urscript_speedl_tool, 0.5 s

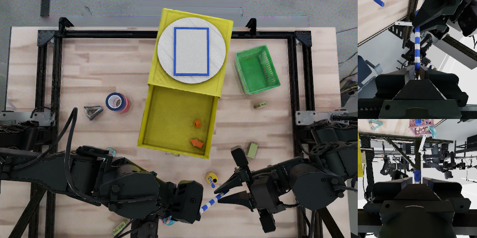R 106 471 -143, -89 27 -36, 37 -2 -93, 17. L 38 421 -168, 77 34 -55, 53 -81 24, 8. Camera 699, 2 100 8, 100 -2 0

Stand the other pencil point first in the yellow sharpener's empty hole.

speedl(in_tool([0.000, 0.000, 0.000, 0.00, 0.00, 0.00]), a=5) # right
rq_move(255) # right
speedl(in_tool([0.000, 0.001, 0.000, 0.00, 0.00, 0.00]), a=5) # left
rq_move(157) # left
